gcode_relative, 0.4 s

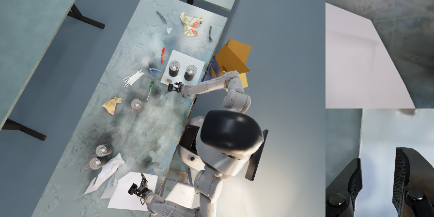R 386 -353 21, 52 -25 -82, 16 -91 38, 26. L 374 504 149, 75 -13 -65, -17 -98 0, 120. Camera 319 90 1424, 7 -14 -99, -92 -39 -1

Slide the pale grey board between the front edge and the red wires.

T1 G91 G1 X1.1 Y8.8 Z2.3 A0.0 B0.0 C0.0 S26.2
T2 G91 G1 X0.0 Y0.0 Z0.0 A0.0 B0.0 C0.0 S120.6
